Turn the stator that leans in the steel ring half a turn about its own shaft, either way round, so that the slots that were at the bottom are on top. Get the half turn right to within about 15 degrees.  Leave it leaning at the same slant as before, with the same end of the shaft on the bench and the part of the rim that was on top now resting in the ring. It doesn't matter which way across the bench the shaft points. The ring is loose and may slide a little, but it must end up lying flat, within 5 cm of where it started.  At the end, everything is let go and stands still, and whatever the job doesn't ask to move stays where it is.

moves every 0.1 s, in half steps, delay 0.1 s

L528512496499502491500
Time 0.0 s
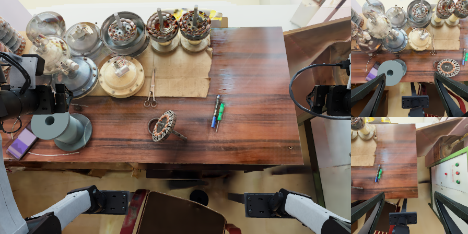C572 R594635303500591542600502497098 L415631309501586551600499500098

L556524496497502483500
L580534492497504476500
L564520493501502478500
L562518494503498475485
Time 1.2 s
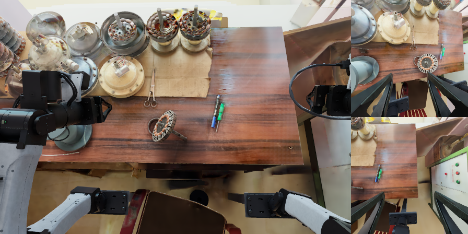C572 R594635303500591542600502497098 L442649306528586543596471496070

L565526506505502466485
L575542500502504461492
L559526501502502468500
L560524505503502467489
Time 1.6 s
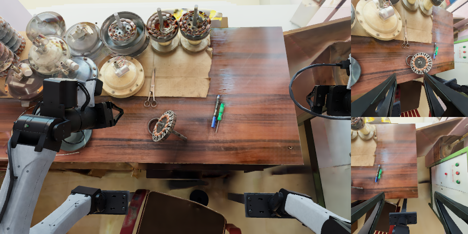C572 R594635303500591542600502497098 L450657305539583541591459497055

L562528509504504465489
L568546503502506461494
L554530504502504468500
L552526508505504466500
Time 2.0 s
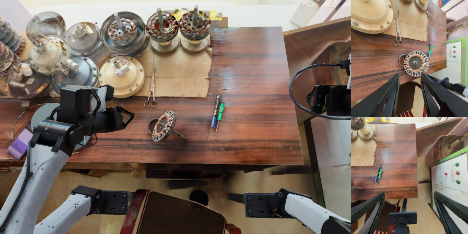C572 R594635303500591542600502497098 L457666304550578538585447497045

L554528511507506462500
L556546507503506460500
L548530505503506467500
L544520510504506469500
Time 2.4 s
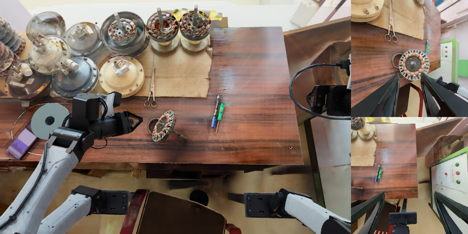C572 R594635303500591542600502497098 L463676304560571537577436498045

L539512513508506471500
L533520508505506474500
L529518505502506477500
L526510505503506479500
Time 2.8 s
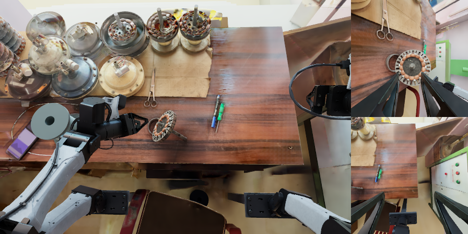C572 R594635303500591542600502497098 L467681305567564536570428498045

L522504505506506482500
L520504502504506483500
L519506500502506485500
L518508498500506486500
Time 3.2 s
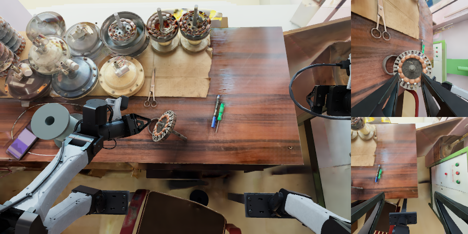C572 R594635303500591542600502497098 L469684306572560536565424496045

L516510499500506486500
L513504499501506490500
L511498498502504492500
L510492496500504493500
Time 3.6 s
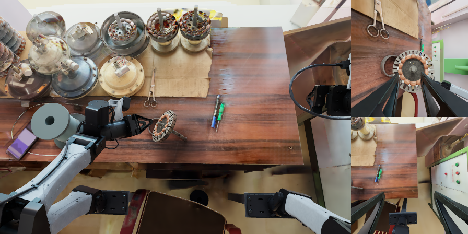C572 R594635303500591542600502497098 L470686306574557536563422496045

L508494495500504493500
L507496493499504494500
L507496493500504496500
L506498494
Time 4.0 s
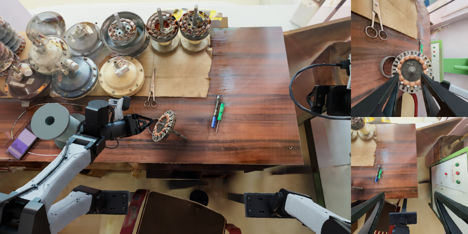C572 R594635303500591542600502497098 L470685306575556536561421495045

L504500495
L502500496
hold
hold
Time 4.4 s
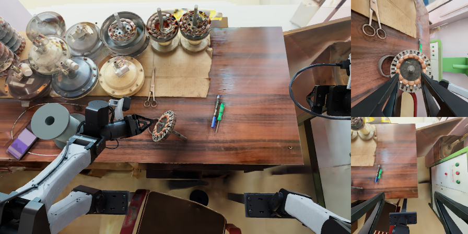C572 R594635303500591542600502497098 L471685306576555535560420494045

hold
L517508504500498500500
L529514505
L534520509500494500500
L522518517501490502500
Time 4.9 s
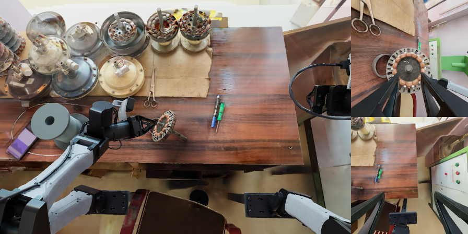C572 R594635303500591542600502497098 L475686304578554532559420493045

L515514521504488502500
L511510521504488502500
L509512518504490502500
L506512517502490503500
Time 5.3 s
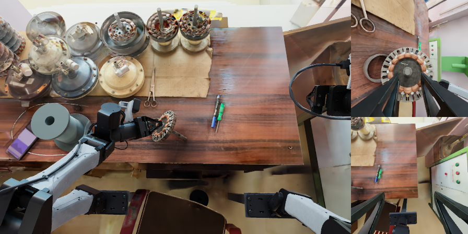C572 R594635303500591542600502497098 L479688305577554533559419495045

L507514515502492503500
L508514514503492505500
L504512514503494505500
L499510510502494503500
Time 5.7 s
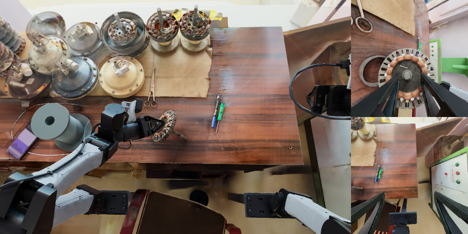C572 R594635303500591542600502497098 L481689306577554535559419495045

L497510507499496503500
L498510504498496504500
L498510504498496504500
L498510504498496504500
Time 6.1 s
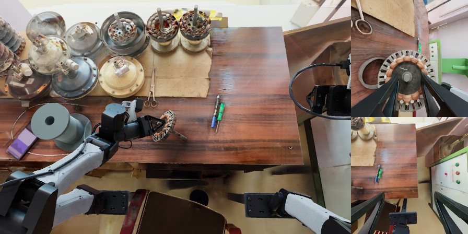C572 R594635303500591542600502497098 L481689306577553536559419494045

L497508502
L498506501
L497504499
L499504498
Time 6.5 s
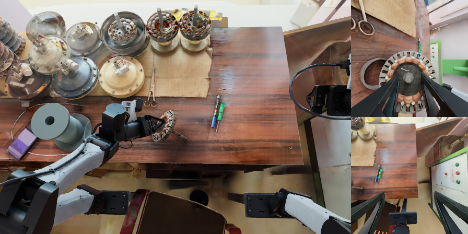C572 R594635303500591542600502497098 L480690307576554537559420496045

L499504498
L499504498
hold
L499502498498500501460
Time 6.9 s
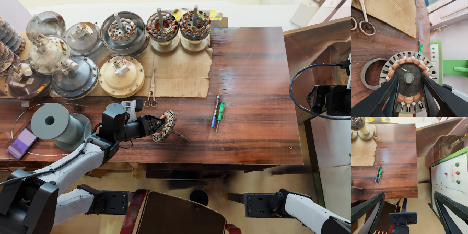C572 R594635303500591542600502497098 L480690307575554537560420496045

L499502498498500501460
L499502498500502500477
L501500497500502500483
L501500497500502500483
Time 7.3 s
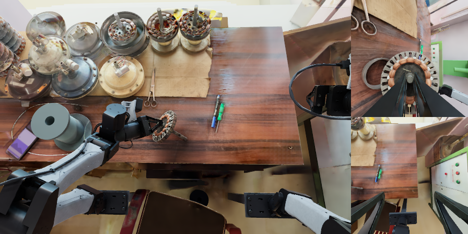C572 R594635303500591542600502497098 L480691307575555537560420497018

L501500497500502500482
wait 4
L514464510514504492490
L525430525526508481490
L535394533537510472490
L544358541549514465490
L543360539549514465490
L543362539549514465490
L543362539547514466490
L543362539547514466490
L543362539547514466490
L543362539549514465490
L543364539547514466490
L540366538548514468490
L536350539550512467490
L531342535551510468490
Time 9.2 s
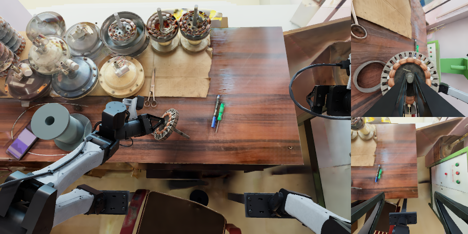C572 R594635303500591542600502497098 L483685308579550537556418491018

L522356528543506475490
L514376522534502483490
L507388522533496496490
L504392521534492509490
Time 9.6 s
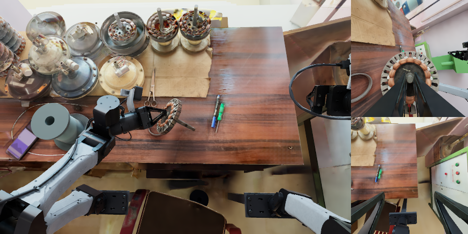C572 R594635303500591542600502497098 L486668310584538538548415479018

L500394526542488521490
L493394538551480529490
L486404549555474536490
L478416556556470541490
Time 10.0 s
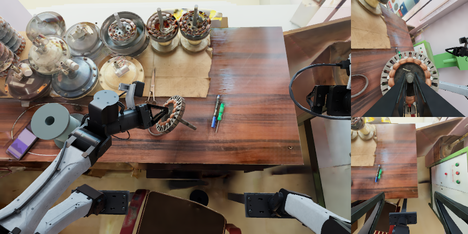C572 R594635303500591542600502497098 L488655307581542540555422470018

L473424559555468543490
L470424561557466542490
L467418561560466543490
L466412563561466542490
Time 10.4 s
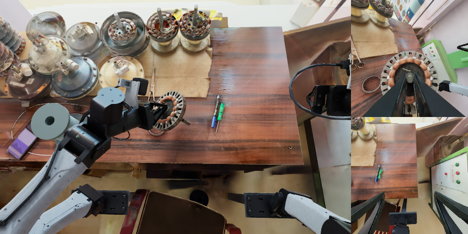C572 R594635303500591542600502497098 L487650308569554549572441464018

L466406566565464540490
L463404570567464539490
L461408574567460539490
L458410576565458540490
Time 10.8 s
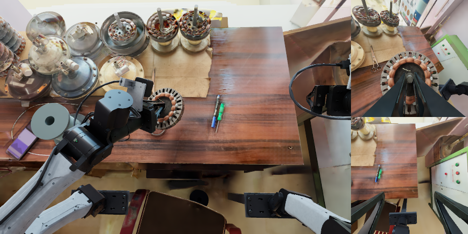C572 R594635303500591542600502497098 L485645308555560559584464459018

L456418577565456540490
L453424579565454540490
L451436580566452541490
L450444578564450542490
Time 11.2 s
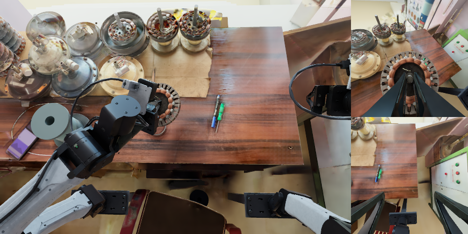C572 R594635303500591542600502497098 L483642308541559570590488458018

L448452575565448544490
L446460572567446543490
L445474567567446543490
L440490563566444546490
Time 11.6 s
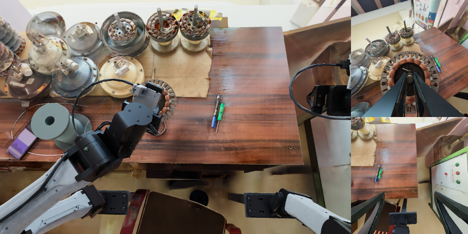C572 R594635303500591542600502497098 L481642310526554580591513461018

L438502555563442548490
L435506547562442551490
L434510541562442551490
L430512534562442551490
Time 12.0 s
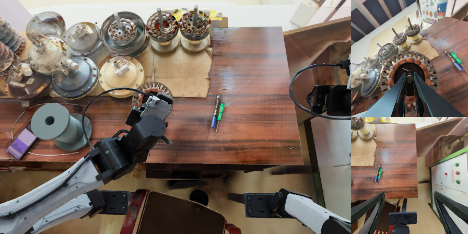C572 R594635303500591542600502497098 L480652312512547587586538467018

L427518527562440551490
L423522520561440552490
L422512518556440541490
L421502514551442532490
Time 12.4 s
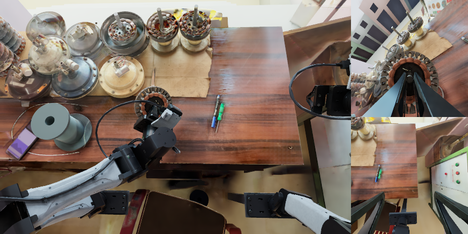C572 R594635303500591542600502497098 L480666313502537593575561474018

L420484512548444520490
L421476509544444510490
L420478505540446508490
L420488500536446508490
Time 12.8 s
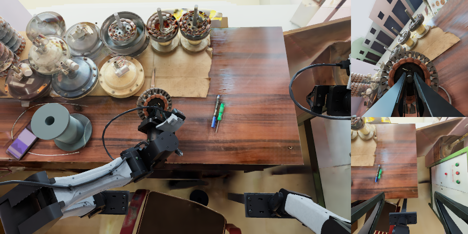C572 R594635303500591542600502497098 L481671315498529596571568480018

L419502499531448511490
L418510497528450511490
L413514493526450515490
L409514491523450518490
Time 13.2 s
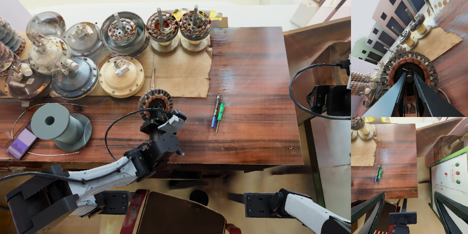C572 R594635303500591542600502497098 L481675316497527596571568483018

L408516489521454522490
L410520488517458527490
L419528487511466529490
L429532488506472529490
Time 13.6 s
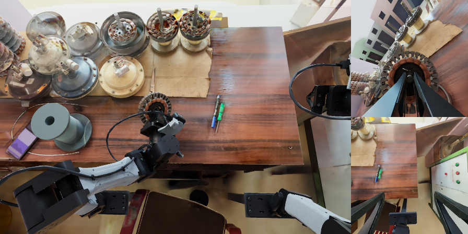C572 R594635303500591542600502497098 L480681315496530595568571481018

L436534488503478531490
L433524490506476529490
L430522490508474528490
L428520491510474527490
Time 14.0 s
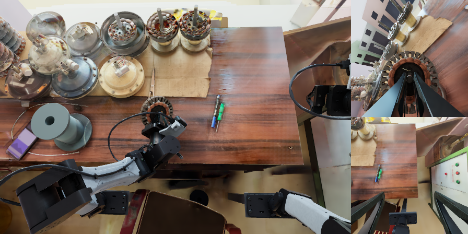C572 R594635303500591542600502497098 L481686313500537593564572472018

L428518493511474529490
L429522492508474528490
L430528490505476530490
L432534488503478531490
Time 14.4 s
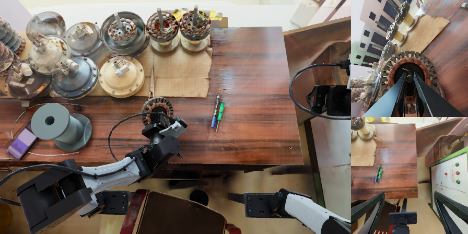C572 R594635303500591542600502497098 L481687313501538593562572470018

L433538487501480532490
L433536490500480531490
L431532491505478530490
L429526495508476528490
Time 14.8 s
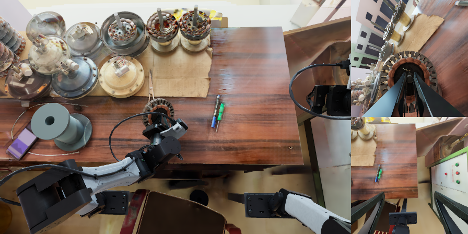C572 R594635303500591542600502497098 L482689312503541591560572466018

L427524496508474528490
L427524496508474528490
L427524496508474528490
L429524495508474528490
L430522494509476525490
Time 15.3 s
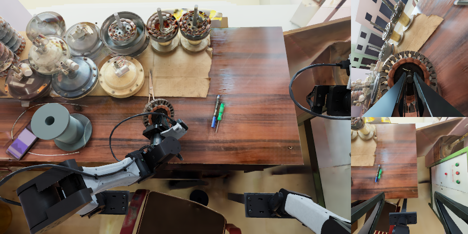C572 R594635303500591542600502497098 L482689312504540591560572466018

L433520495507476526490
L436520495504478528490
L440520495502480529490
L446518493499484529490
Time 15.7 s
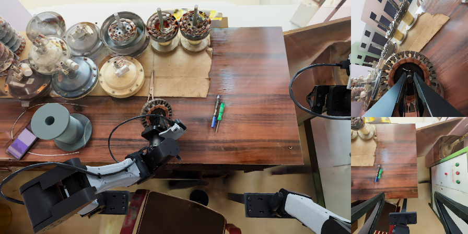C572 R594635303500591542600502497098 L480689312500537593562573471017

L451518493498486527490
L462516493498490523490
L476514496496494517490
L489510497495498510490
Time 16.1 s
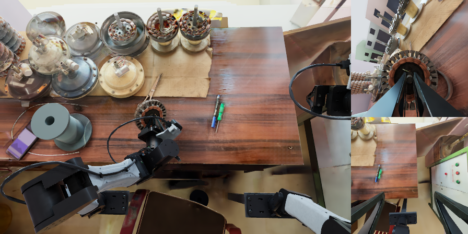C572 R594635303500591542600502497098 L475690311490535593557578477017

L499506498496502505490
L502506499495502503490
L502506499
L502506499
